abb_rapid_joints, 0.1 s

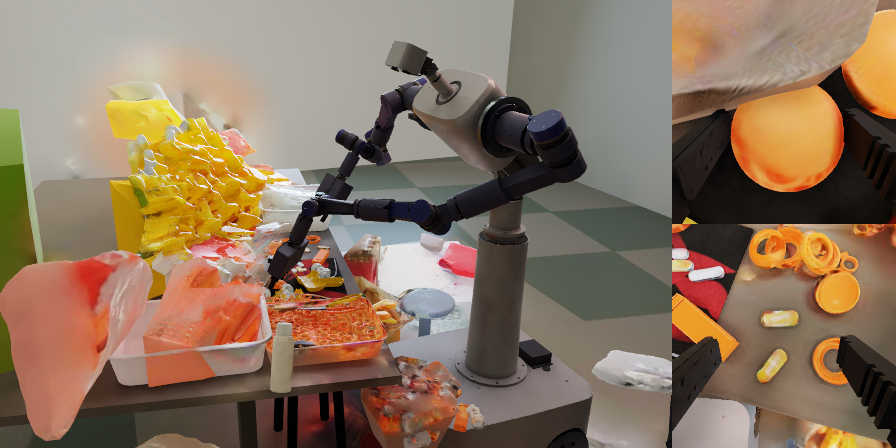R joints -63 39 96 -150 36 86 36, 341 -386 124, 55 5 -83, 9 -100 0, 63. L joints -10 124 -32 -25 -25 58 -14, 573 -120 21, 31 -28 -91, -67 -74 0, 58. Camera 1009 1614 861, -32 -88 -34, -94 34 0
T_ROB_R: MoveAbsJ [-63.2,39.0,95.9,-150.4,35.8,86.2,36.0], vmax, fine, tool0;
T_ROB_R: g_MoveTo 63.2;
T_ROB_L: MoveAbsJ [-10.2,123.9,-32.5,-25.1,-25.3,57.9,-13.7], vmax, fine, tool0;
T_ROB_L: g_MoveTo 58.5;

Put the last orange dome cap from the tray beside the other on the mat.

T_ROB_R: MoveAbsJ [-62.5,39.0,96.0,-150.3,36.0,86.4,35.8], vmax, fine, tool0;
T_ROB_R: g_MoveTo 64.0;
T_ROB_L: g_MoveTo 52.0;
